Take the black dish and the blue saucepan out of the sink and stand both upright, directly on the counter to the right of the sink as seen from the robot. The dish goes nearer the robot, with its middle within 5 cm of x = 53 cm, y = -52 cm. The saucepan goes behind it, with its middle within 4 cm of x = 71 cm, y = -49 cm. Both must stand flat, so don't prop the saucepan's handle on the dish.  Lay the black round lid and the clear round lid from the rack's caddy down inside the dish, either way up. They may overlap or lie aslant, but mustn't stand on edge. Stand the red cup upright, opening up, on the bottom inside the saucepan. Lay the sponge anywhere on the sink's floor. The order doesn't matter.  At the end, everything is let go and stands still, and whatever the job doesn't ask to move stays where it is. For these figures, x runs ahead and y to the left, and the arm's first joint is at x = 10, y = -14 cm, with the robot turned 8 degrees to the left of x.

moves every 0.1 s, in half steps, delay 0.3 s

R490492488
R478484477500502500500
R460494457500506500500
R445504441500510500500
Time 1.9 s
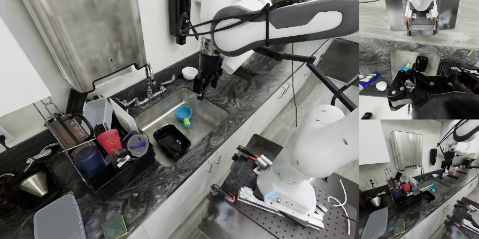C547 R525606386501600500438501421087e621524315

R437520431500512500500
R433532433500512502500
R430542436500512502500
R431548438497512503500
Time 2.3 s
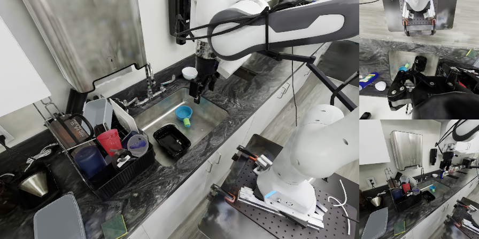C547 R521606380502600501437502422087e621524315

R433552439497512503500
R435552439497510503500
R435552439500510502500
R435550439500510502500
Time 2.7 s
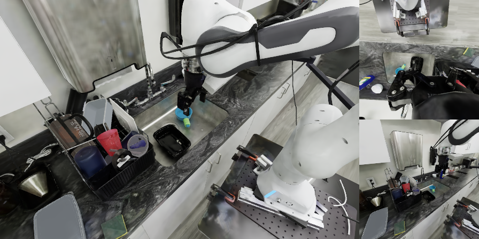C547 R512612370502600501434502425087e617523317

R434550437500510502500
R434550437499512504500
R432550436497512503500
R432548436497512503500
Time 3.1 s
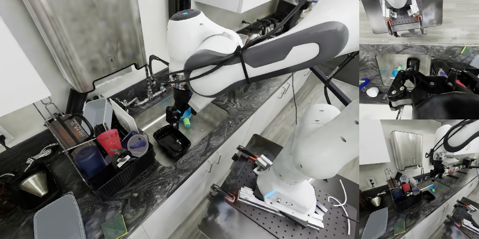C547 R504619361502600501431502427087e611521319

R430548436497510503500
R428546436498510502500
R426546433498510502500
R426546435498510502500
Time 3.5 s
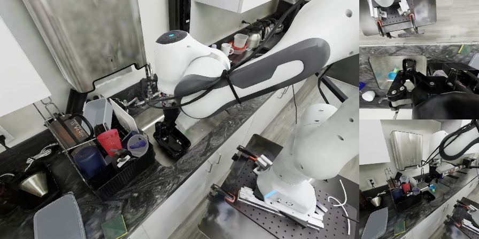C547 R496627352501600501428502430087e604520321

R425548437498510502500
R427548439500510502500
R425548441500510502500
R425548441500510500500
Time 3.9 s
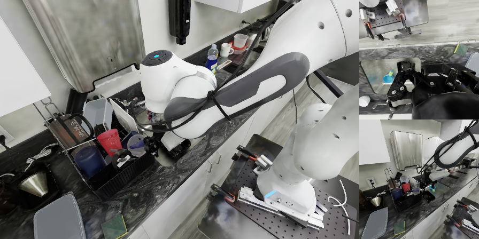C547 R488634342501600500425501433087e596520325

R425548439500508500500
R423550439500508500500
R423550437500508502500
R423552437500510502500
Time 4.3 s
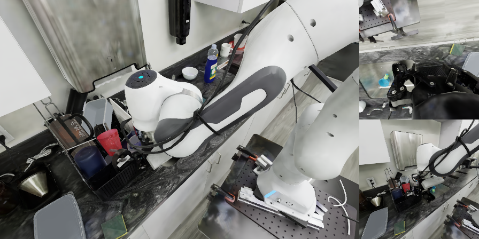C547 R479641333501600500423501436087e585521329

R423552437498510502500
R423552437498510502500
R423552437498510502500
R422552436500510502500
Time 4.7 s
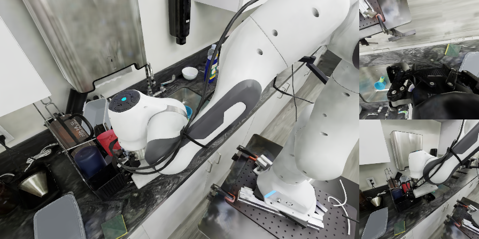C547 R471649324501600501421501439087e574523333

R422552436500510502500
R421552438500510502500
R423554441500510502500
R422556443500510502500
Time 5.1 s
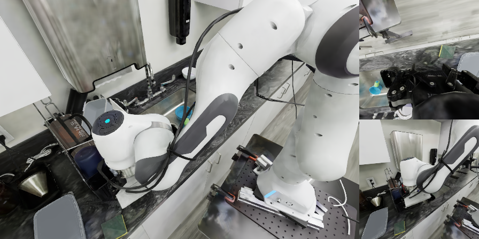C547 R463656315501600500418501442087e562529336

R424556445500510502500
R425556447502512502500
R430554452502510502500
R437550460502510502500
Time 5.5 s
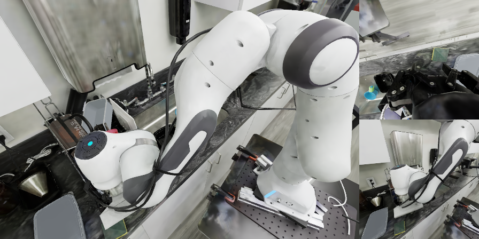C547 R454663305501600499416500445087e551535337

R451538473502508502500
R457532483502506502500
R462528488
R466526489
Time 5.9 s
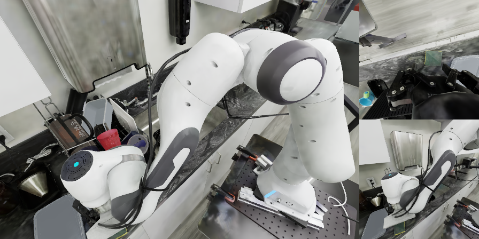C547 R447671297501600499414500449087e542543335

R471526492
R477524495
R480522498
R482518500503504503500
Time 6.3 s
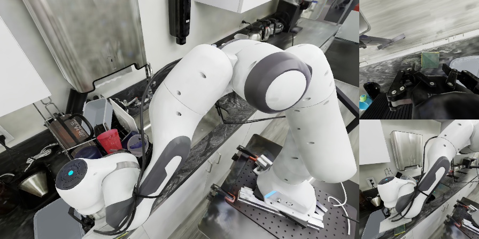C547 R444675295501600498414500450087e538547334

R481518502503504503500
R483520503503504503500
R483516503
R483510503
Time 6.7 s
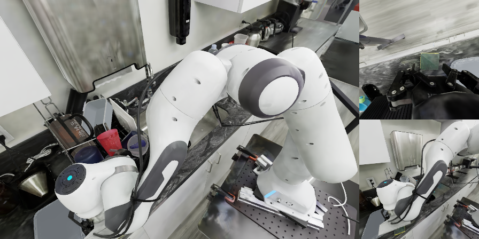C547 R443678294502600498413501450087e536550333

R483506503
R485502503503502505500
R485502503503502505500
R485502503
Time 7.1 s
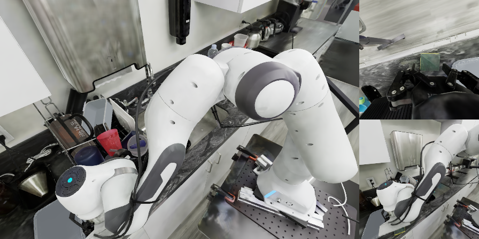C547 R443680294502600499413501451087e535551333

R489502502
R492502500
R496500499
hold
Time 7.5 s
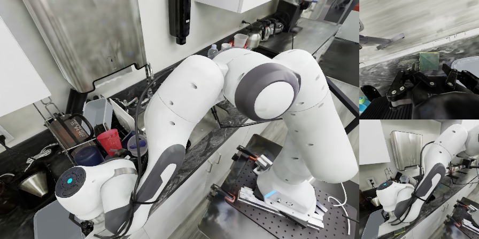C547 R442680294501600499413500451087e535551333

hold
hold
hold
R498516500
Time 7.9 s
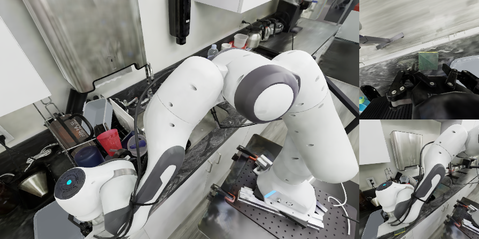C547 R441680294500600500413500451087e534552332

R495534497
R493548494
R493556492
R493552492
R495546495
R495534497
R496524499
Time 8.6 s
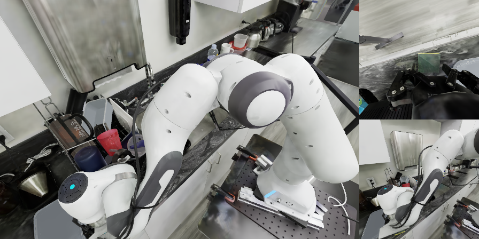C547 R441687294500600500413500451087e532555332

R496514499500500500460
R496506499500500500460
R496500499500500500460
R498498500500500500460
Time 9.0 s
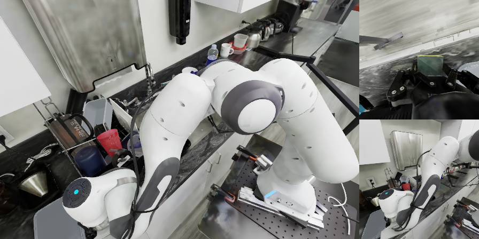C547 R441692293500600500413500451086e530558331

R506500501500500500460
R506500501500500500460
R506500501500500500460
R506500501
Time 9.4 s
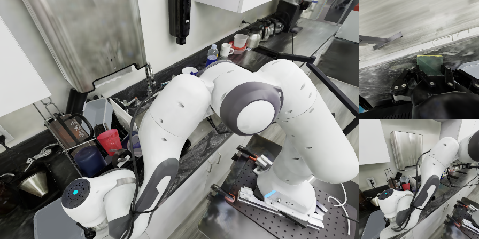C547 R439692293500600500413500451067e530559331

R506500501
R506500501
R506500501
R508484500
R509468498
R513440497
R516414493
R522404492
R528408494
R533432497500500492490
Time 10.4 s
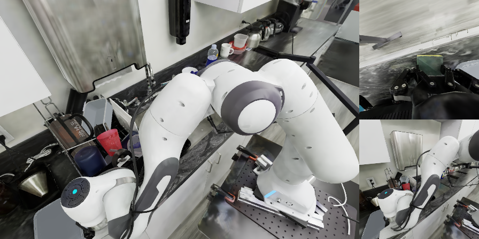C547 R438690293498600500413498451067e530558331

R533456501500500490490
R533476501498500489490
R531486500498502491490
R529488500498502491490
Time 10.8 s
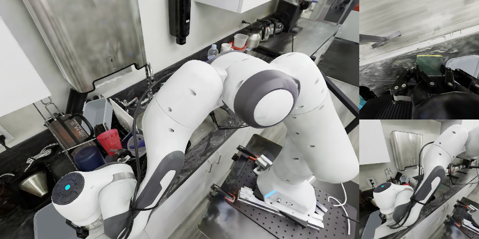C547 R438680292496600501413497451067e534552330

R524486501498502491490
R520484500497500493490
R514484501
R508490502
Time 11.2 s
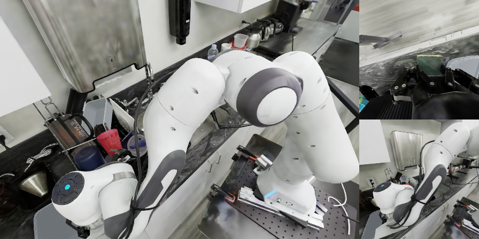C547 R440679292498600501413498451067e535551330

R503496503
hold
R498504500
R498504498
